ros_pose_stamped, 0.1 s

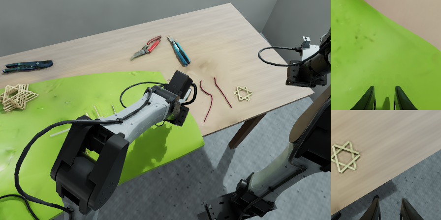R 296 -506 163, 30 -13 -95, -41 -91 -1, 22. L 336 -116 50, 29 -23 -93, -65 -76 -1, 21. Camera 0 8 717, 48 -13 -87, -26 -96 0
right_pose: {position: {x: 0.2956, y: -0.5059, z: 0.1626}, orientation: {x: 0.964, y: -0.210, z: 0.161, w: 0.031}}
right_gripper: {position: 0.0216}
left_pose: {position: {x: 0.3360, y: -0.1156, z: 0.0498}, orientation: {x: 0.921, y: -0.341, z: 0.178, w: 0.058}}
left_gripper: {position: 0.0207}

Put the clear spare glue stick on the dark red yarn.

right_pose: {position: {x: 0.2957, y: -0.5058, z: 0.1627}, orientation: {x: 0.964, y: -0.210, z: 0.161, w: 0.031}}
right_gripper: {position: 0.0221}
left_pose: {position: {x: 0.3517, y: -0.0916, z: 0.0926}, orientation: {x: 0.896, y: -0.373, z: 0.226, w: 0.080}}
left_gripper: {position: 0.0222}
